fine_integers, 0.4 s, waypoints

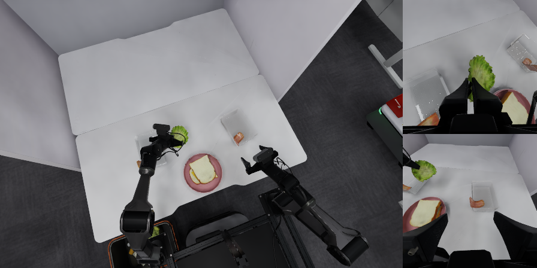R 240 -256 189, 75 16 -64, 21 -98 -1, 99. L 463 73 148, 42 -39 -82, -50 -85 15, 6. Camera 142 34 1103, 28 -11 -95, -35 -94 0
23952,-25577,18858,-27467,-2818,-12914,9927,46308,7268,14790,26692,-6584,7509,584

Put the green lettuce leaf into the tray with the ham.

23952,-25584,18858,-27488,-2818,-12887,9980,45174,-9907,15584,21980,-9853,9274,0
